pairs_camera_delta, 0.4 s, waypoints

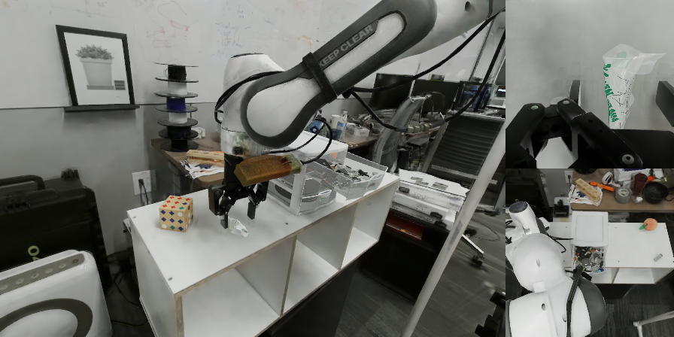R -33 119 566, -7 92 38, -81 17 -56, 70. Camera 365, 8 -92 -39

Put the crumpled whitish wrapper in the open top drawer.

position x=-4 y=+10 z=+7 rotation rx=+0.6 ry=-0.5 rz=+0.2 grip=-12
